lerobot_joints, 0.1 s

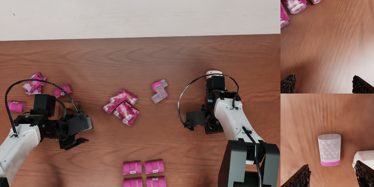R joints -6 101 64 -51 11 -100, 307 -324 71, 1 -20 -98, 100 4 0, 54. L joints -4 90 51 -41 32 68, 285 151 89, 12 -53 -84, -96 -27 4, 60. Camera 53 -43 920, 42 -2 -91, -3 -100 0
{"right_j1.pos": -6.5, "right_j2.pos": 101.3, "right_j3.pos": 64.2, "right_j4.pos": -50.6, "right_j5.pos": 10.7, "right_j6.pos": -99.8, "right_grip.pos": 56, "left_j1.pos": -3.9, "left_j2.pos": 90.1, "left_j3.pos": 50.9, "left_j4.pos": -41.0, "left_j5.pos": 32.2, "left_j6.pos": 68.3, "left_grip.pos": 63}

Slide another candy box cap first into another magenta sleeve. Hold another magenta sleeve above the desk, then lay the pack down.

{"right_j1.pos": -6.3, "right_j2.pos": 102.8, "right_j3.pos": 64.1, "right_j4.pos": -50.2, "right_j5.pos": 11.3, "right_j6.pos": -99.7, "right_grip.pos": 57, "left_j1.pos": 4.9, "left_j2.pos": 102.9, "left_j3.pos": 68.0, "left_j4.pos": -48.0, "left_j5.pos": 32.4, "left_j6.pos": 77.6, "left_grip.pos": 64}
